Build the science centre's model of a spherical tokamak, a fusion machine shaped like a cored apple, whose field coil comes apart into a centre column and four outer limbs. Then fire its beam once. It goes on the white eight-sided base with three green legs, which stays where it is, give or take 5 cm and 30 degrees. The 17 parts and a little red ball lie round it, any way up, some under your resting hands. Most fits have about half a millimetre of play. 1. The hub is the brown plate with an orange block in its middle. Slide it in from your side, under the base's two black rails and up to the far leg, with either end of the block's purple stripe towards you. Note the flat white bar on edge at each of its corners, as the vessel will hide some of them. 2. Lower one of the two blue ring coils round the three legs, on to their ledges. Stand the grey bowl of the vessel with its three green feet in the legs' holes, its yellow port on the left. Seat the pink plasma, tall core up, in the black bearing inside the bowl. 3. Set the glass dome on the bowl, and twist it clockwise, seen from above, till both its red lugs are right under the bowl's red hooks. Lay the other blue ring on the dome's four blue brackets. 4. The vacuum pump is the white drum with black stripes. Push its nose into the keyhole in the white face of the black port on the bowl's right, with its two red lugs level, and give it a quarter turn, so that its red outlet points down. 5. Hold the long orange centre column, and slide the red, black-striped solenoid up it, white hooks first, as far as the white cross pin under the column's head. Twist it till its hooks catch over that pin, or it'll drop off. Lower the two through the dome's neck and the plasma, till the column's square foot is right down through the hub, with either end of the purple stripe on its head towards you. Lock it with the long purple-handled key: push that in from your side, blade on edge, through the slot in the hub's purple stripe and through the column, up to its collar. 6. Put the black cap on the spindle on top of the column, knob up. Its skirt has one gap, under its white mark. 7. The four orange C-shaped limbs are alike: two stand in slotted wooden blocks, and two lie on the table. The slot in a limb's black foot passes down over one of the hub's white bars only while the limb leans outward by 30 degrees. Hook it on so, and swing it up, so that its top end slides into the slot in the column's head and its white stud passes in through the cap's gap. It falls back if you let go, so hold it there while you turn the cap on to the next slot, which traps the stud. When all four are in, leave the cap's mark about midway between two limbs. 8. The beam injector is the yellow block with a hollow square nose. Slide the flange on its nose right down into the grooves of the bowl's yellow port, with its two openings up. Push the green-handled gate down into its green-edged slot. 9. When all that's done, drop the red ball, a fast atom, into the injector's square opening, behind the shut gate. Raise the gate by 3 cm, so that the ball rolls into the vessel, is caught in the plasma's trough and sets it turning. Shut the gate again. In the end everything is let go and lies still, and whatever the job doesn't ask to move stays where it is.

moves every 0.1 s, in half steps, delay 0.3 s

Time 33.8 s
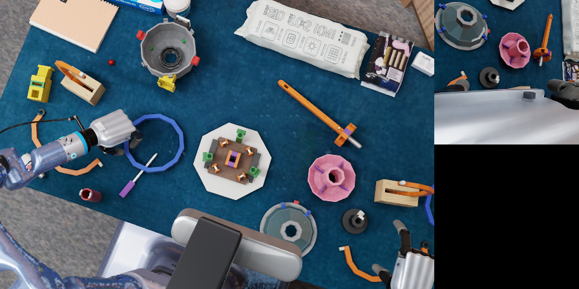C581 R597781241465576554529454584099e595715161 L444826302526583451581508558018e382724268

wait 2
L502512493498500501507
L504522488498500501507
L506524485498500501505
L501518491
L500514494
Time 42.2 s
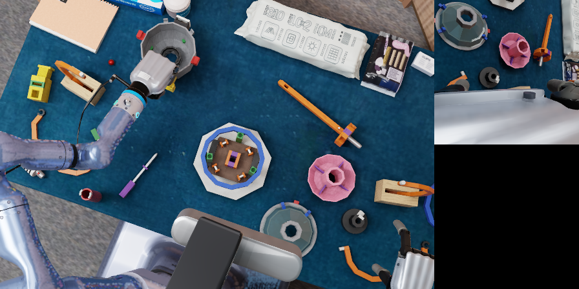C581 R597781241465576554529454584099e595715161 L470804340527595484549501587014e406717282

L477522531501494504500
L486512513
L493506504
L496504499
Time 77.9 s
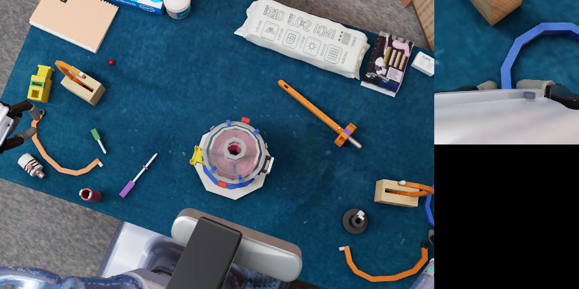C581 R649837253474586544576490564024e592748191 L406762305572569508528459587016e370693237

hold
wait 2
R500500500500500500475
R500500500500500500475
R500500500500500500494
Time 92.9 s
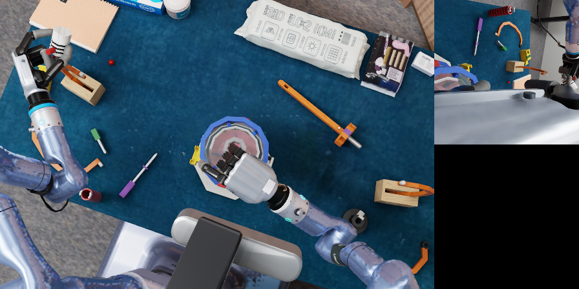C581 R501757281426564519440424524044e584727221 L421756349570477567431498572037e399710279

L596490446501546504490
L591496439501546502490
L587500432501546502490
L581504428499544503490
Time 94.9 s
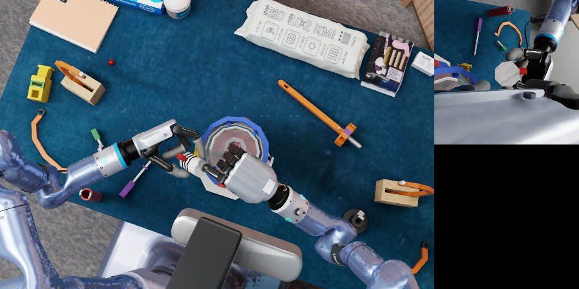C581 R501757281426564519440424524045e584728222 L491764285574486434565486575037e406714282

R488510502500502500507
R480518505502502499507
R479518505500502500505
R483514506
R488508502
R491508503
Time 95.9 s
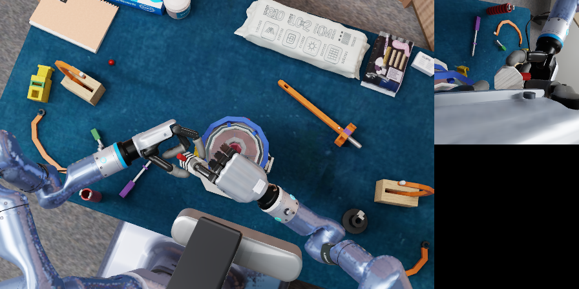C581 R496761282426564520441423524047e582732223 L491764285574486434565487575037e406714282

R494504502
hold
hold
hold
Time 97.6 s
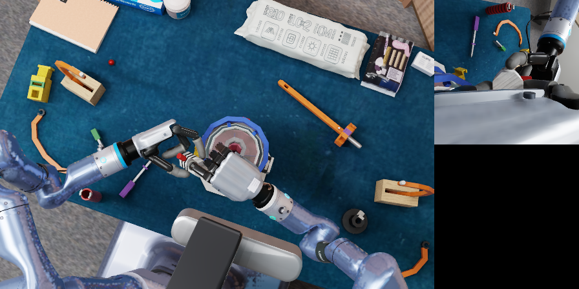C581 R494762283426564521441423524036e581734224 L491764285574486434565487575037e406714282

hold
hold
hold
L494500506
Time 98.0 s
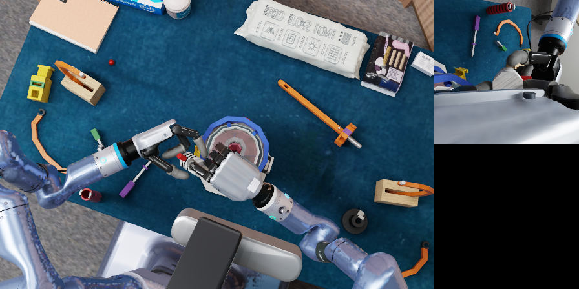C581 R494763283426564520441423525036e581734224 L491764285574486434565487575045e406714282

L489498510
L473496520
L457496529503498501500
R506500498497502503490 L427498533513488513500
R513502495492502507490 L405500530520482523500
R530508490482506517490 L395500525522476526500
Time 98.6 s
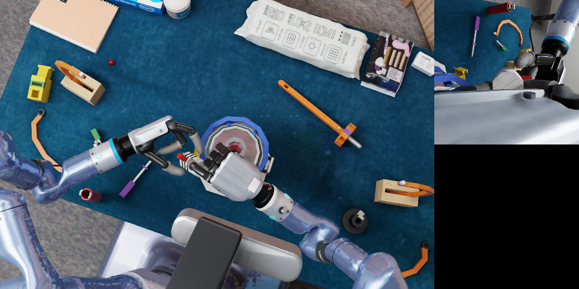C581 R494763283426564520441423524036e581734224 L487763287573485434565486575045e404711281

R544514485476508523490 L393502520524474528500
R555518481469510527490 L389500516524474528500
R563518481468512530490 L388500517524474528500
R565520480467512532490 L388500519526474527500
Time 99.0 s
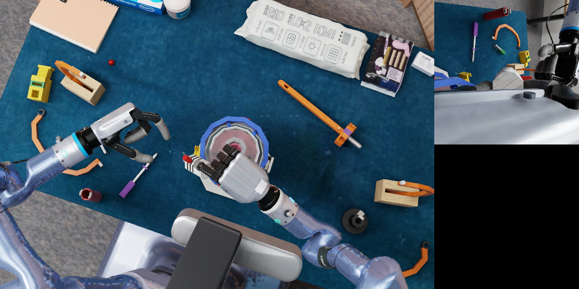C581 R498763281421559517448421533036e583736221 L468762294582508444557483580045e396702275

R564520478465512535490 L390502518526474527500
R564518478465512533490 L390500518524474528500
R564518478467512532490 L390500518524474528500e466488457
R567520479467512532490 L388500519527474529500e466496461
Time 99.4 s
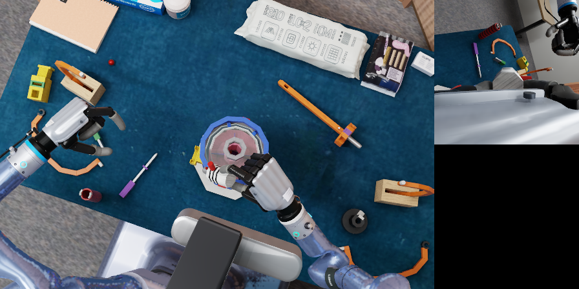C581 R511767277410543511470422555036e587741212 L446762298586535464546476586046e387695266

R567522479466512531490 L393498520528474526500
R568526483466512531490 L405496518525476523500
R567530486465512533490 L417496516522480520500
R569538491464512531490 L444498510515488514500
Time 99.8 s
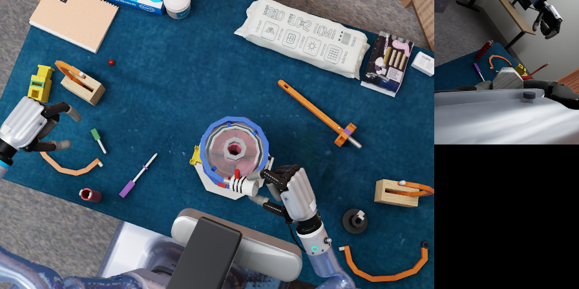C581 R524771272403521509493434575036e590744203 L422762302581558489535468588046e381693259

R571544497465512529490 L467498507511492507500
R577560508465512529490 L486498503505496502500
R579572513465510529490 L496498501
R572584526469510525490
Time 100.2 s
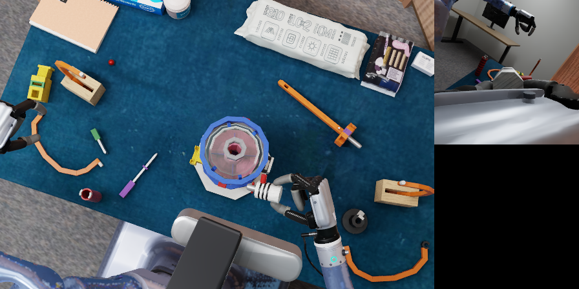C581 R538776269401499514513456589036e593744196 L407762305573568507529460587046e378695256

R569588534472510522490 Le494496487
R558590539474508522490 Le493496485
R550588542474508522490
R505556534485504511490
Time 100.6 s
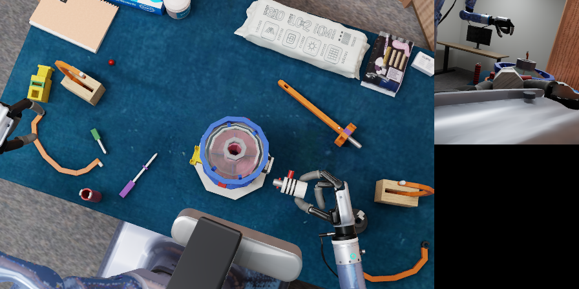C581 R555793274405479525528485595036e591748196 L406762305572569509528459587046e377696255

R466524524494502500490
R463504517
R480500509
R493500504
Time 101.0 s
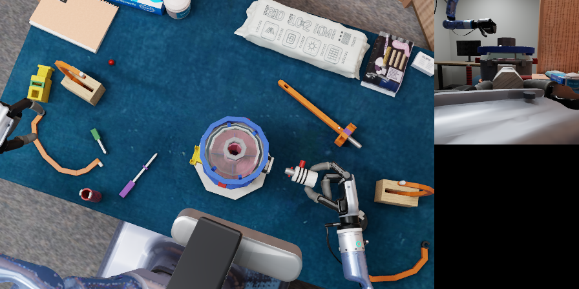C581 R559805281408474531532499595036e587755198 L406762305572569509528459587046e377695254

R496500501
hold
hold
R498502501
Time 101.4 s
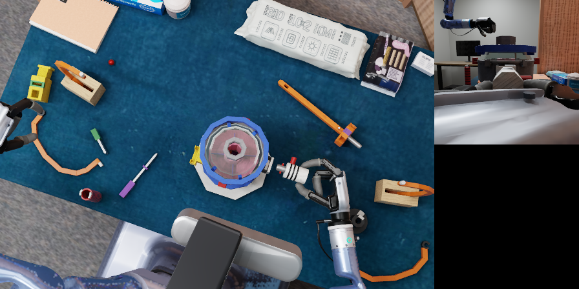C581 R555805282409474531532500595036e586755199 L406762305572569509528459587046e376695254

R496500501
R494502502
R492502501501498502490
R488502502
R488502502
R486500503
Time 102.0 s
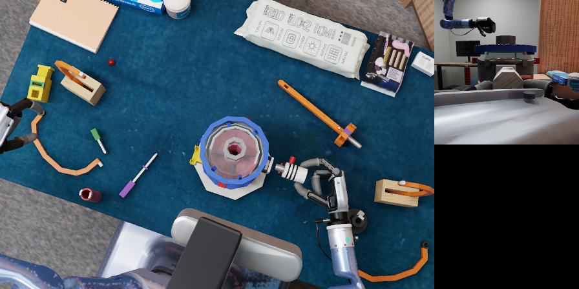C581 R554805283409473531532500595036e586755200 L406762305572569509528459587046e376695254

R484500503
R485500505
R485500505
R487500505
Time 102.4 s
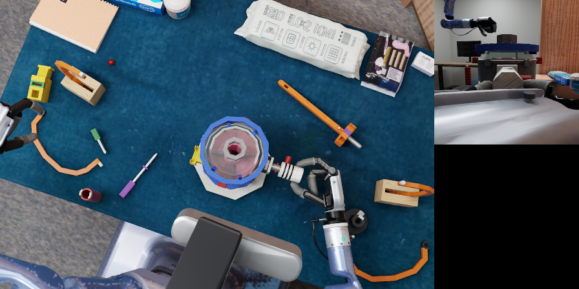C581 R552805283408474530532500595036e585756200 L406762305572569509528459587046e376695254

R487500505
R491500503
R491500503
R489500504
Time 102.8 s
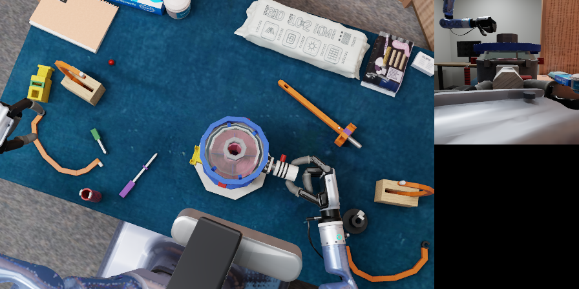C581 R549805284408473530532500595036e585756201 L406762305572569509528459587046e376695254

R491500503
R494500502
hold
hold
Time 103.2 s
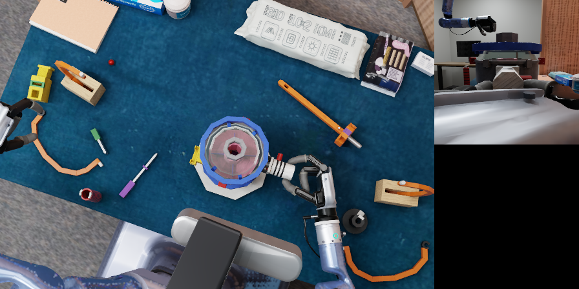C581 R547805285409473530532500595036e584756201 L406762305572569509528459587046e376695254

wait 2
R498500501494500502490
R498500501491500503490
R498500501480498505490
R498500501471498508490
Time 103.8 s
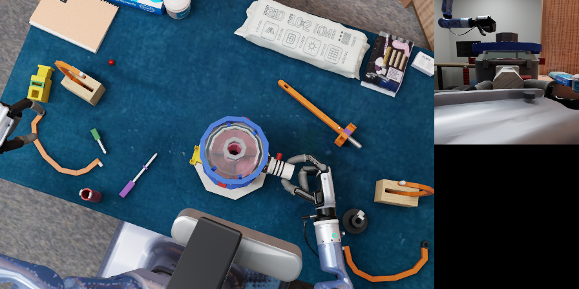C581 R547805285409473531532501595036e585755202 L406762305572569509528459587046e376695254

R497500499464498512490
R499502498460500514490
R498502501458500512490
R498500501458500512490
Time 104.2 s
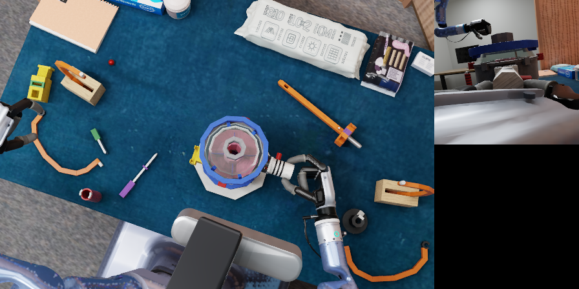C581 R546805285410474535531518593036e589747203 L406762305572569509528459587046e376695254

R500500500458498514490
R499500498460498514490
R499500498460498512490
R499500498460498512490
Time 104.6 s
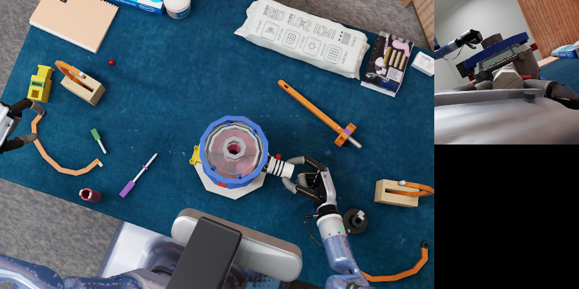C581 R546805285413476544527551581036e592729207 L406762305572569509528459587046e376695254

R498500501459498510490
R498500501461496509490
R500500500461496509490
R505502496461496511490
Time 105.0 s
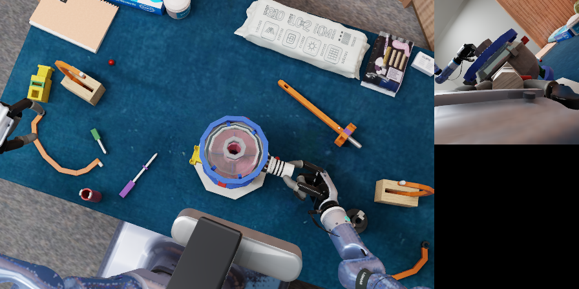C581 R546805285416480550521573565036e592719209 L406762305572569509528459587046e376695254

R502500495454506520490
R504500499456504515490
R504498501458500514490
R502498499458500514490
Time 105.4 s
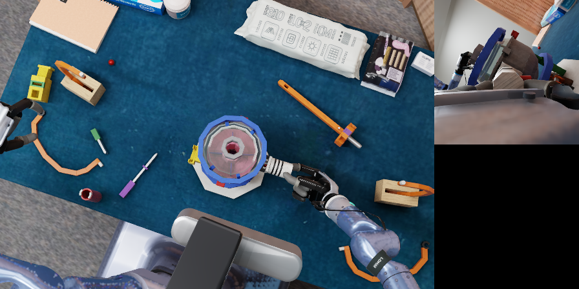C581 R546805285415488552513590542036e595724203 L406762305572569509528459587046e376695254

R502498499462502513490
R502500499468502511490
R504500499477502508490
R502500499485500505490
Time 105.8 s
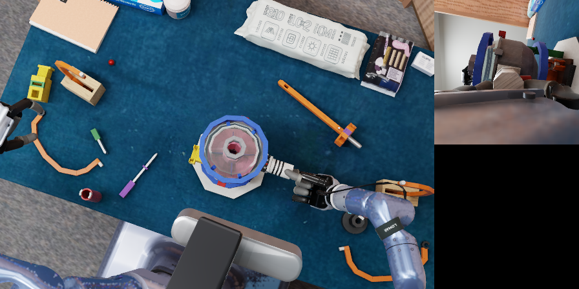C581 R546805285416497555503599510036e589726214 L406762305572569509528459587046e376695254

R504500501492500501490
R504500499
R506502500
R506502500
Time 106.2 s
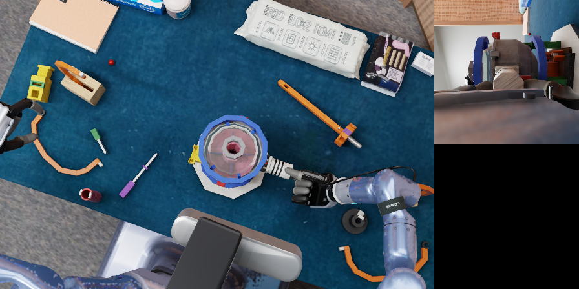C581 R546805285416500555499600499036e584728221 L406762305572569509528459587046e376695254

R506500500
R504500499
R504502499
R504502501
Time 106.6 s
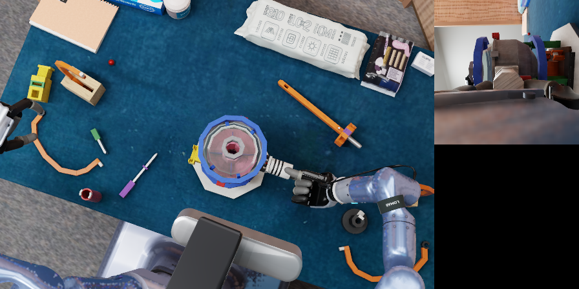C581 R546805285416500555499600498036e584728222 L406762305572569509528459587046e376695254

hold
hold
hold
hold
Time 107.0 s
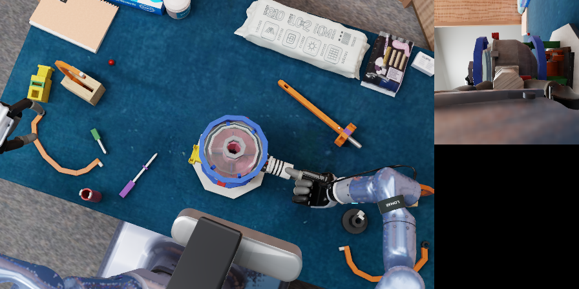C581 R546805285417500555499600498036e584728222 L406762305572569509528459587046e376695254

R500500500500500500521 L499508492499498496496
R500500500500500500521 L501518485497496492500
R507500496500500500516 L503538465495492485500
R510498492501500502505 L504552450492486477500
R528498482 L502570436490482470500
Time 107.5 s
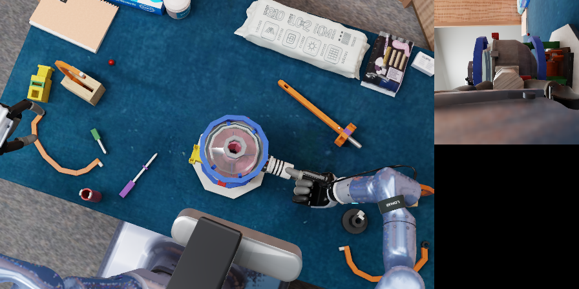C581 R546805285417501555499600498039e584728222 L406763304573568509527459587046e375698253

R540496474 L502576432489480468500e456606439
R565482461513494487500 L501580428489478468500e462604418
R579464454524488477500 L499578429489476468500
R592458454531484473500 L501580428489478468500
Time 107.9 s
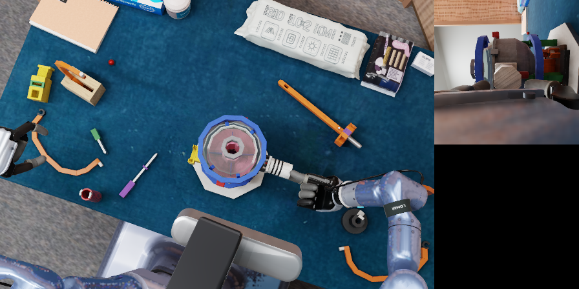C581 R550805282416500555499600498044e586727219 L407775293582555513511462592046e369714249

R590456453532482470500 L499580429490478470500
R588454453534484469500 L500584430490478470500e516586397
R587454451534482469500 L501586434489478468500e527578394
R578458457531484468500 L505594452487476468500
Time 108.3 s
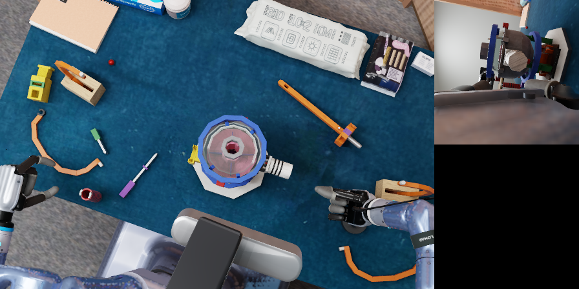C581 R567798272412506546515598515044e594717204 L408792278591535523487471595046e366736233

R567460462531486466500 L514598466487476468500
R548464467531484466500 L522588490488480472500
R540468469530486464500 L525578511490482476500
R530470475528486465500 L518550515494486483500
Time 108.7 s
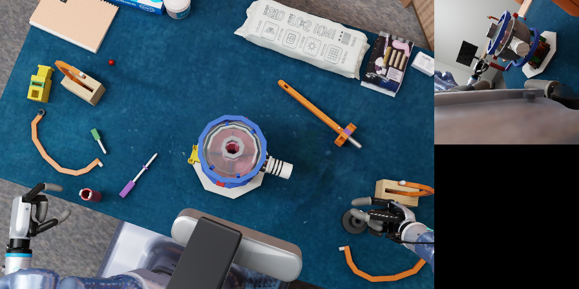C581 R585789262409518537533585541044e596706185 L409811266592513536465486593046e372753216

R526472476528486463500 L514532510496492489500
R518474479530486463500 L502514506499496496500
R514476480530488463500 L501506502
R511478482528488463500
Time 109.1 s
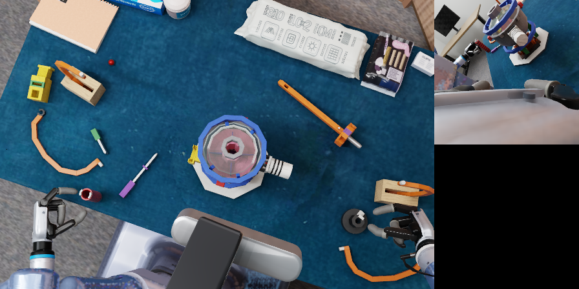C581 R593783255412535531547564561044e592697169 L414824267589501546454499589046e381764211

R507478483527488461500
R503478484529488461500
R501478485529488461500
R501480485528490463500
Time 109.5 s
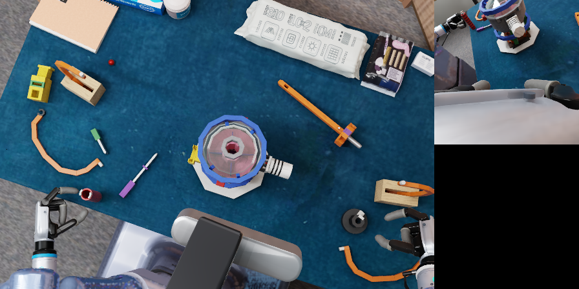C581 R596779251421552532554536576044e586691160 L414825267588500547453500588046e382765211

R499480485528490465500
R497480484528490465500
R497480484528490465500
R497478486530490464500
